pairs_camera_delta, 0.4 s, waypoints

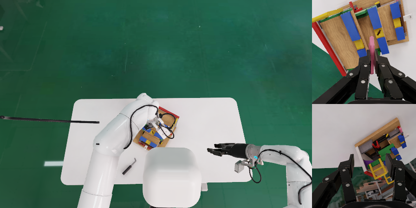R 306 239 1165, -50 10 86, -81 29 -51, 53. L -6 118 1206, 7 28 96, -77 63 -13, 7. Camera 1393, 1 -47 -88

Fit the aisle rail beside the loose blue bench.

R: position x=+0 y=+0 z=+0 rotation rx=+0.1 ry=+0.0 rz=+0.0 grip=+1 | L: position x=-8 y=+36 z=+56 rotation rx=+5.3 ry=-4.0 rz=+22.7 grip=-7
